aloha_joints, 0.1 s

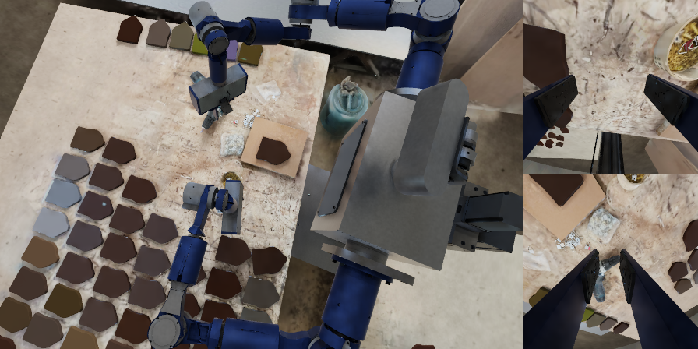R joints -22 88 46 -72 49 112 -96, 467 -105 211, 10 11 -99, 57 81 14, 24. L joints -2 76 13 -94 86 -78 82, 303 163 79, -6 2 -100, 32 -95 -4, 86. Camera 210 184 1001, 7 -19 -98, -93 -37 0
[-0.028, 1.325, 0.235, -1.649, 1.505, -1.368, 1.426, 1.00, -0.380, 1.534, 0.798, -1.250, 0.862, 1.955, -1.672, 0.28]

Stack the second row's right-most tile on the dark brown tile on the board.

[0.003, 1.116, 0.262, -1.839, 1.565, -1.333, 1.457, 1.00, -0.386, 1.539, 0.798, -1.253, 0.865, 1.955, -1.670, 0.28]
